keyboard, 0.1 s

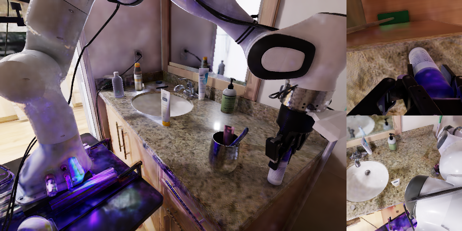R 291 318 357, -1 100 0, -90 -1 -44, 44. Camera 387, 0 44 90, 100 -1 0

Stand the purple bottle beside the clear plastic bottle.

> x41
